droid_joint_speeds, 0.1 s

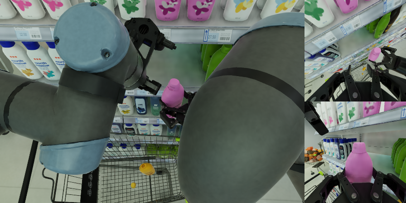R joints -36 -137 -144 89 70 5, 476 -29 122, 81 55 -20, 56 -83 -1, 79. L joints -106 -79 -125 -38 94 14, 442 66 243, 47 -5 -88, -44 -88 -18, 58. Camera 132 4 656, 51 4 -86, 5 -100 -2

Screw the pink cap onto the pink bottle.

[0.09, 0.22, 0.24, -0.96, -1.09, 0.61, 0.55, 0.05, -0.27, -0.42, 1.19, 0.11, -0.21, 0.24]
